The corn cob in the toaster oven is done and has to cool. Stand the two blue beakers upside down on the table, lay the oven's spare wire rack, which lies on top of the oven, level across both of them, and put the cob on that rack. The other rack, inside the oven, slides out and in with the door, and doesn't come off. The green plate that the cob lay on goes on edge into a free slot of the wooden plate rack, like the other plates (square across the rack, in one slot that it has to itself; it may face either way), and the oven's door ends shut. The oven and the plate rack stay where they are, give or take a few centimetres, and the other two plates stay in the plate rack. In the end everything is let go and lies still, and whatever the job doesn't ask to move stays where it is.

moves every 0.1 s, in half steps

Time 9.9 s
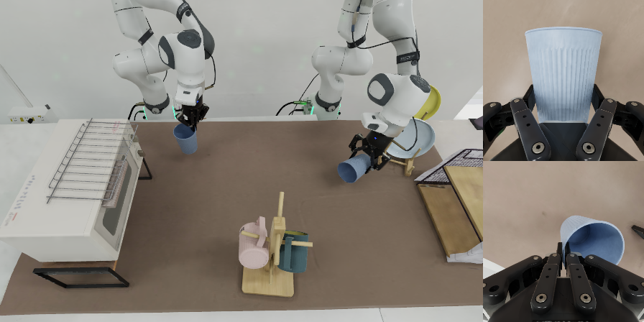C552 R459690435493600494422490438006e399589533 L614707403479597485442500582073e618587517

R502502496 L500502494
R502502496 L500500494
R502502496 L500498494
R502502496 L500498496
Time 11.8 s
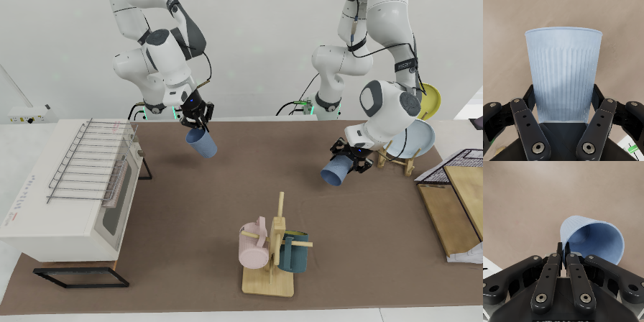C552 R473681424531594489417522448006e396589531 L596706403477597512423475559073e613589504

R565452464498512450494 L418496489546464506490
R563456464498512452494 L416496489546464508490
R563460464498512452494 L416494491546464508490
R565460464496512452494 L416494489544464508490
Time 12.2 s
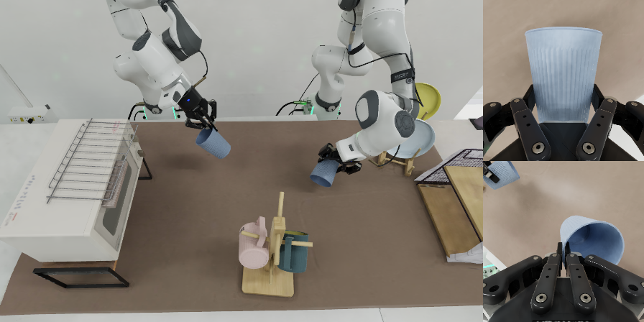C552 R483673416557580483423545455006e392588527 L583706403471591530414461534073e608592491

R567460465496512452494 L416492489544464508490
R567458465496512452494 L416492489546462508490
R567456463498510452494 L416490491546462508490
R570452461498510452494 L416490489546464508490
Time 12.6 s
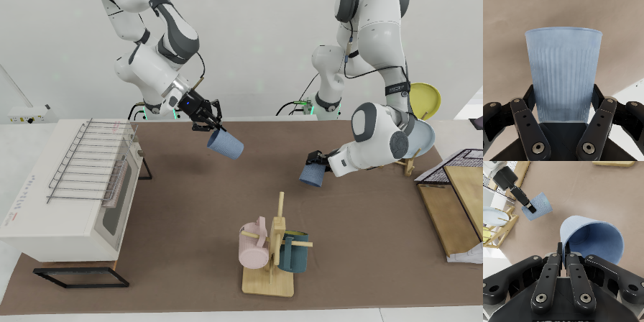C552 R492667411574563477434563459006e390588521 L571705403462582543411455508073e605597481

R572448455496510452494 L416488489546464508490
R574444453496512452494 L414488489546464508490
R576444451496512452494 L414486489546464508490
R576442451494512452494 L416486489544464508490
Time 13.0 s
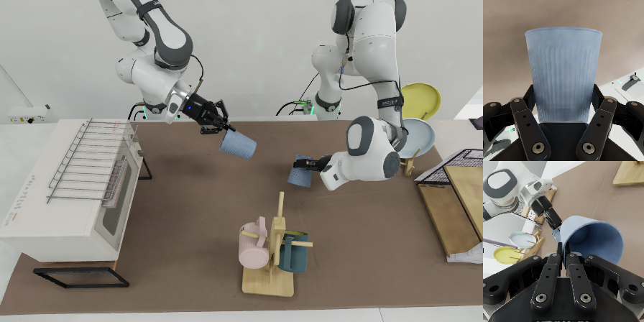C552 R500661405586541469449578463006e392587514 L558705402452571552413455482073e602602473

R578442449494510452494 L416484489544464508490
R578438449494510450494 L418482487546462510490
R578436449494510448494 L418480489546462510490
R559450462495506464494 L420480487546462510490
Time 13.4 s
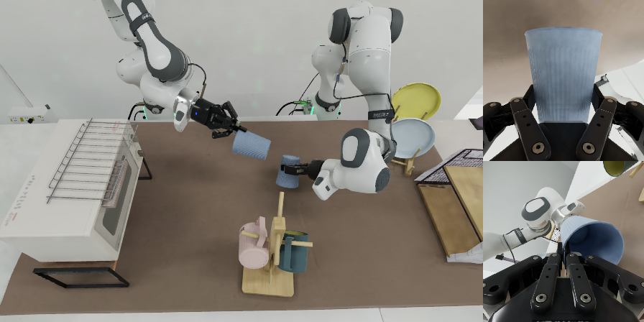C552 R509655399591519462467587465006e397587508 L546704402441558556419460457073e600607467

R541464476495502480494 L420480487546464510490
R527472487496498490494 L422478487546464510490
R520470495496498492494 L422478487546464510490
R518472499496498492494 L423476485546462512490
